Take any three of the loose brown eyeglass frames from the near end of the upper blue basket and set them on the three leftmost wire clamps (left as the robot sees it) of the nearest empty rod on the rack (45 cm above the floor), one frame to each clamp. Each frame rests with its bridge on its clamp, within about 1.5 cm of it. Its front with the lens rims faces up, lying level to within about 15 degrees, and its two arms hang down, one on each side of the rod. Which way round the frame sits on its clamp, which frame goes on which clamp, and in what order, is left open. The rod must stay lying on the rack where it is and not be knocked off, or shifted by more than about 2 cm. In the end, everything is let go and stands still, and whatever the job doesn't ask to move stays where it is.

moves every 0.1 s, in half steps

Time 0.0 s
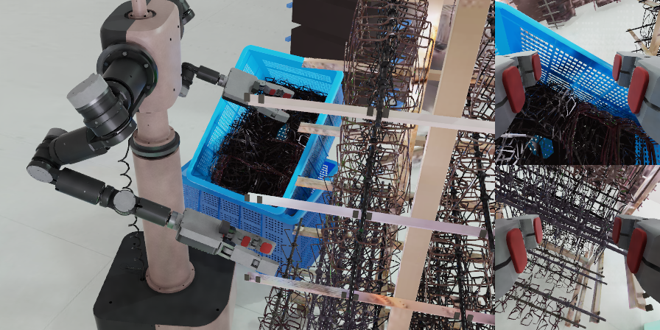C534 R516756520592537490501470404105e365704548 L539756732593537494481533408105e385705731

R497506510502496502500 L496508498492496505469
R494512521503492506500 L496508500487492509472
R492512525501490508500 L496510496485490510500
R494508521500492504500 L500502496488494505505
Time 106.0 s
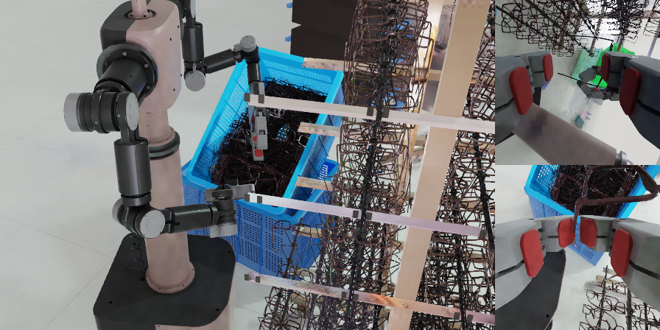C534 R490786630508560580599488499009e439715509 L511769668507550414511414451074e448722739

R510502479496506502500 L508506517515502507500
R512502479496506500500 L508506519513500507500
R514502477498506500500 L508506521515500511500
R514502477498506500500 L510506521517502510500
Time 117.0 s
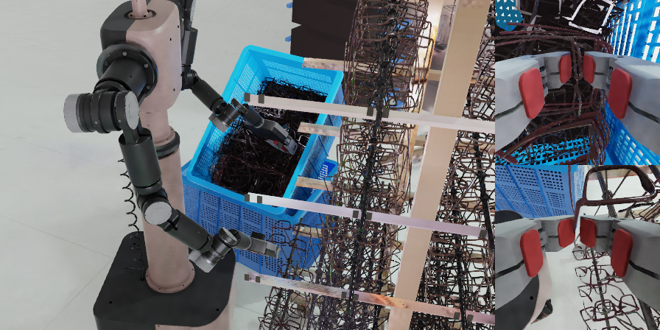C534 R517830606531572562591498458009e441719527 L544812739550575544576488436024e442725727

L499508508505496506500
L501506506504496504500
L500504504
L502504504500498502500
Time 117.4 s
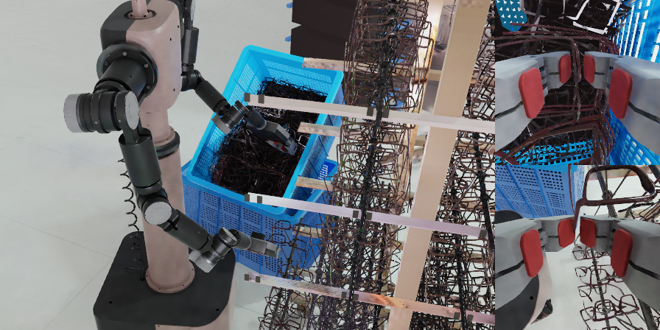C534 R517830606531572562591498458009e441719527 L544813741547575547578491437023e446724725

L503506506
L504504504502498502505
L502504504
L504502502500498502500
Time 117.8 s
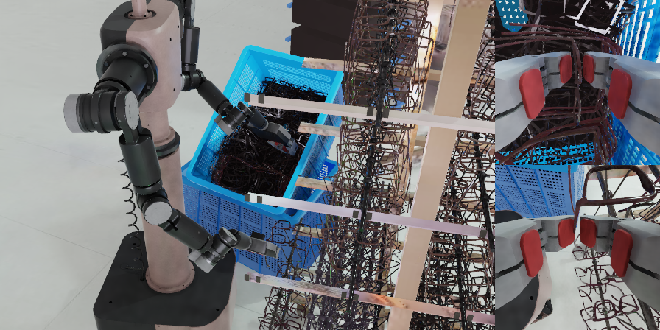C534 R517830606531572562591498458009e441719527 L544814742545575548579493438024e448724724

L500504504
L502502502502498502500
L500502504
L502504502
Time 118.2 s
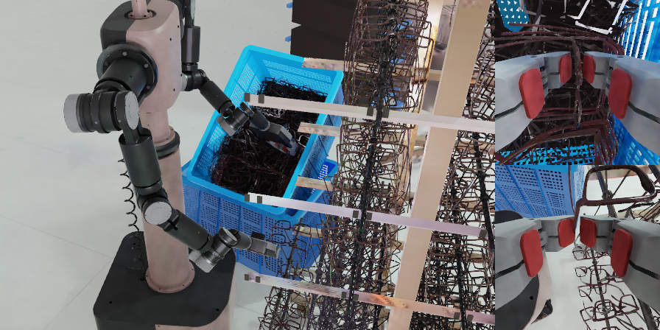C534 R517830606531572562591498458009e441719527 L544815742543575550579494439023e450723723

L502504502500498502500
L502502504
L502502502
L500504502502498502500
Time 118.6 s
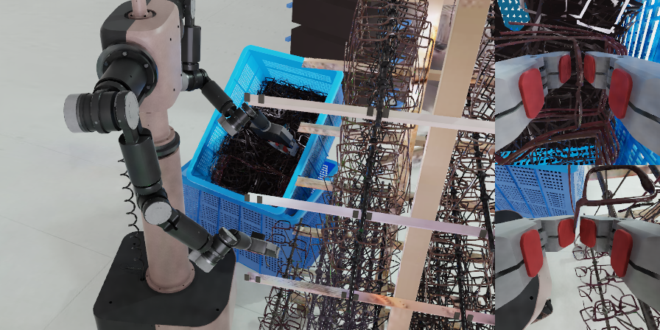C534 R517830606531572562591498458009e441719527 L544816743542575551580496440024e452722722

L500504504
L502502504500500502505
L502502502
hold
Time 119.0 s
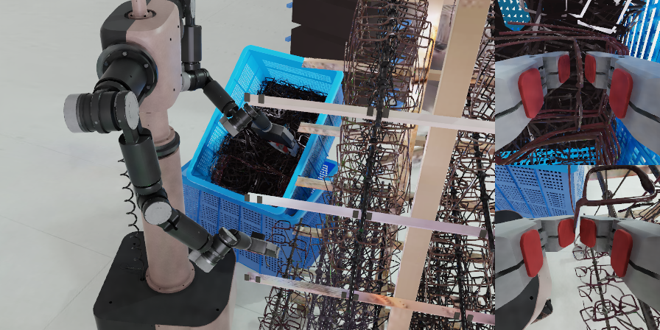C534 R517830606531572562591498458009e441719527 L545816743541576551581496441025e454722722

hold
hold
L500500500502498500505
hold
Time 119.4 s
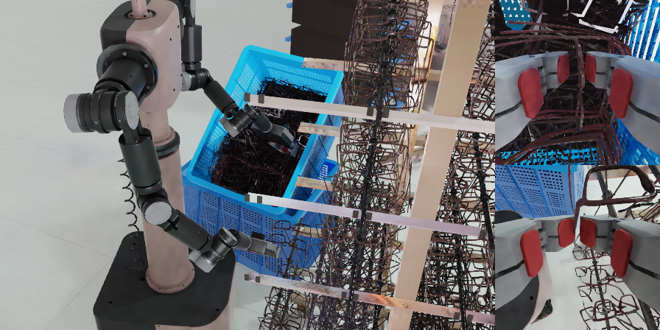C534 R517830606531572562591498458009e441719527 L545817744540575552581497442027e454721721

hold
hold
L500500500500500500505
hold
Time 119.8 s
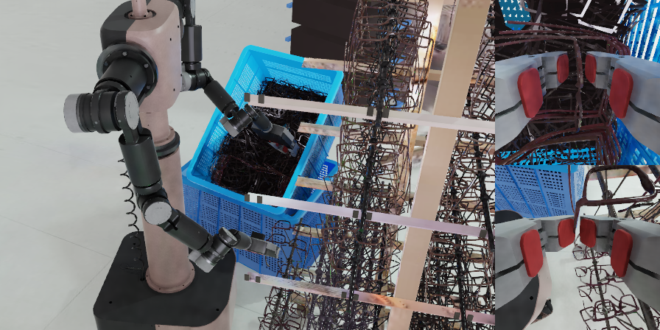C534 R517830606531572562591498458009e441719527 L545817743540576552581497442027e455721721

hold
hold
L500500500500500500505
hold
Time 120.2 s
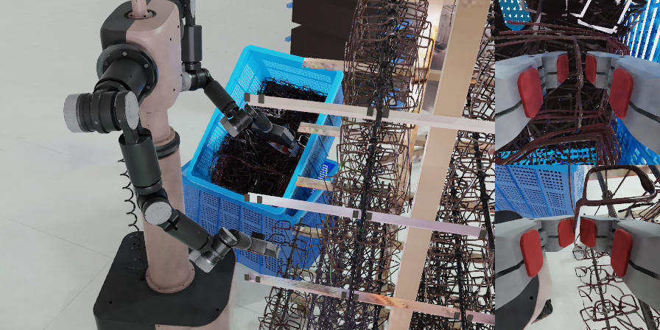C534 R517830606531572562591498458009e441719527 L545817743540576552581497442029e454721721

hold
hold
hold
hold
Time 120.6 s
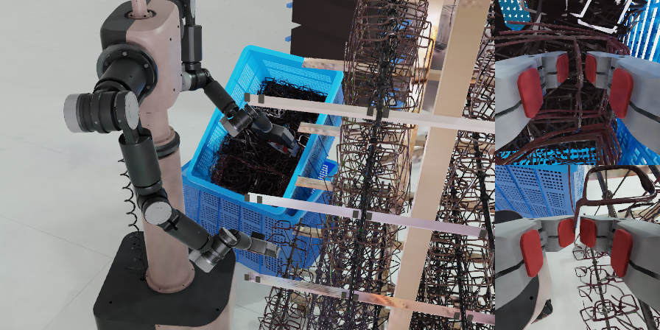C534 R517830606531572562591498458009e441719527 L545817743540576552581497442029e454721721

hold
hold
hold
hold
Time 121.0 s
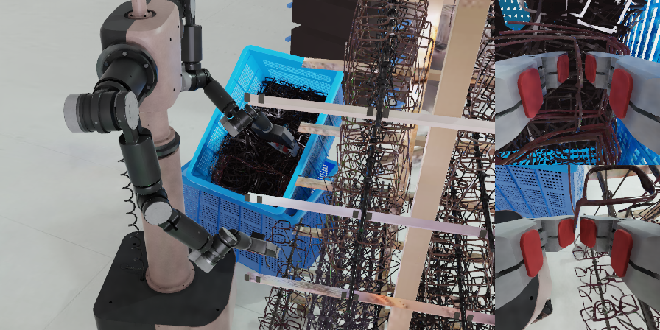C534 R517830606531572562591498458009e441719527 L545817743540576552581497441029e454721721

hold
hold
hold
hold
